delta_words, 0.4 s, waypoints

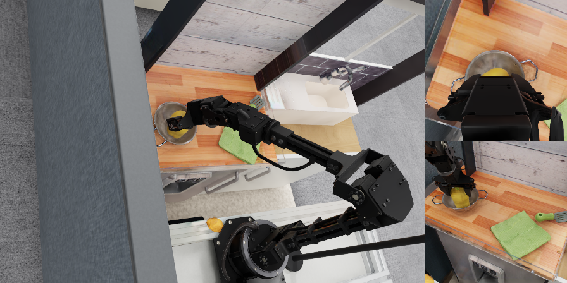R 306 648 359, -18 93 31, 84 -1 54, 47. Camera 700, 46 79 40, 86 -51 0

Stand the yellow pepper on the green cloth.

R left 3 up 34 away 2 tipaway 1 close 10
